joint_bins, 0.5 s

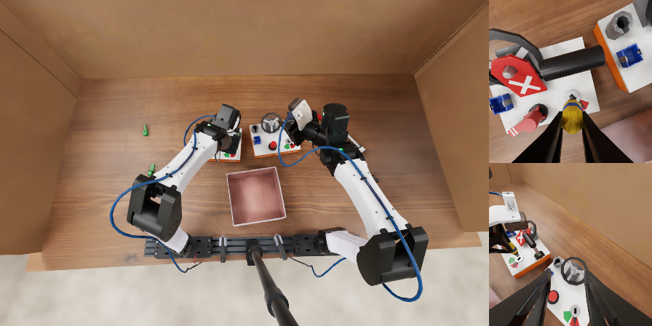R joints 9 79 56 -9 -28 -23, 392 -111 244, 67 57 -47, 69 -72 10, 39. L joints -26 102 75 -44 -3 -6, 363 86 118, 31 -9 -95, -31 -95 -1, 22. Camera 31 33 899, 31 -1 -95, -2 -100 0

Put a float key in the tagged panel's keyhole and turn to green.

128 128 128 128 128 128 107 128 130 128 128 127 127 0
